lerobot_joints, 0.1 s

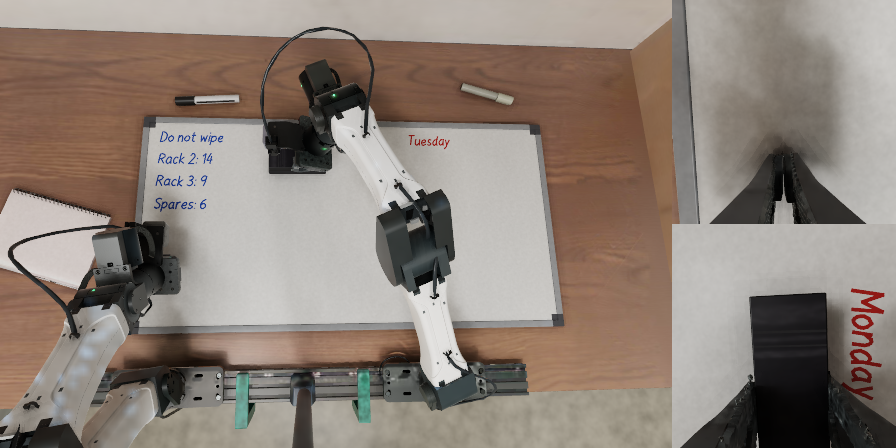R joints 23 147 127 -64 -22 -66, 451 14 47, -4 38 -92, 100 2 -4, 40. L joints 8 75 24 -20 2 8, 228 279 25, 33 1 -95, 1 -100 0, 0. Camera 147 -3 847, 20 -7 -98, -1 -100 7
{"right_j1.pos": 23.3, "right_j2.pos": 146.7, "right_j3.pos": 127.2, "right_j4.pos": -63.7, "right_j5.pos": -22.2, "right_j6.pos": -65.8, "right_grip.pos": 43, "left_j1.pos": 7.7, "left_j2.pos": 74.9, "left_j3.pos": 24.1, "left_j4.pos": -20.5, "left_j5.pos": 2.5, "left_j6.pos": 7.5, "left_grip.pos": 0}

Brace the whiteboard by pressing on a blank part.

{"right_j1.pos": 17.1, "right_j2.pos": 142.8, "right_j3.pos": 119.7, "right_j4.pos": -63.5, "right_j5.pos": -22.7, "right_j6.pos": -72.2, "right_grip.pos": 0, "left_j1.pos": 7.9, "left_j2.pos": 76.0, "left_j3.pos": 22.5, "left_j4.pos": -21.7, "left_j5.pos": 2.4, "left_j6.pos": 7.7, "left_grip.pos": 0}
